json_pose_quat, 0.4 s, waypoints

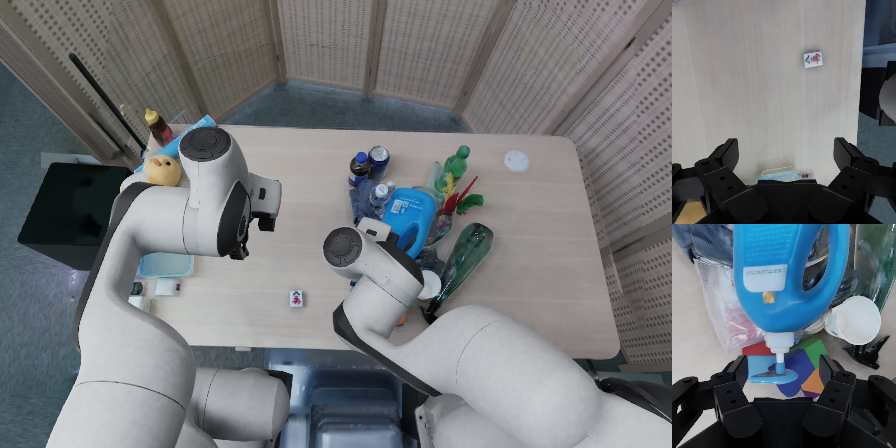R 303 -33 161, 15 -26 -95, -36 -91 19, 64. L 327 254 297, -3 1 -100, -100 -1 3, 85. Camera 39 54 1104, 37 2 -93, 8 -100 1
{"right": {"position": [0.303, -0.033, 0.161], "rotation": [0.117, 0.972, -0.176, 0.100], "gripper": 0.064}, "left": {"position": [0.327, 0.254, 0.297], "rotation": [0.006, 0.710, -0.704, -0.015], "gripper": 0.085}}

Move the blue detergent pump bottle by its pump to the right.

{"right": {"position": [0.312, -0.044, 0.106], "rotation": [0.111, 0.974, -0.172, 0.099]}}
